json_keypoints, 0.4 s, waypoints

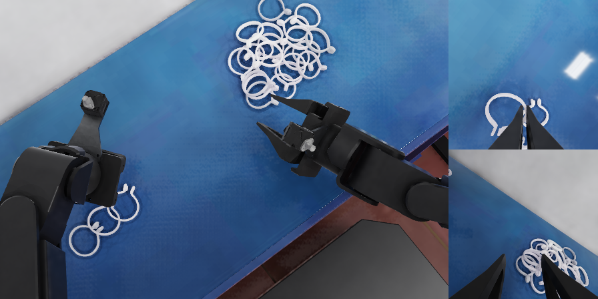R 502 -69 96, 91 26 -33, 38 -83 40, 40. L 581 163 62, 10 -31 -95, -78 -61 12, 3. Base. Camera 328 142 885, 21 -15 -97, -59 -80 0
{"right": {"points": [393.2, -99.9, 135.5, 490.8, -44.1, 83.9, 513.7, -94.0, 108.1]}, "left": {"points": [569.1, 199.9, 175.7, 571.7, 155.9, 63.5, 589.8, 170.1, 60.8]}, "base": [0.0, 0.0, 0.000]}

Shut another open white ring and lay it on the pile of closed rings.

{"right": {"points": [378.3, -75.3, 132.4, 482.8, -24.8, 89.3, 501.3, -75.1, 118.2]}, "left": {"points": [556.6, 190.5, 186.2, 568.0, 138.8, 78.1, 579.9, 154.2, 73.8]}, "base": [0.0, 0.0, 0.001]}
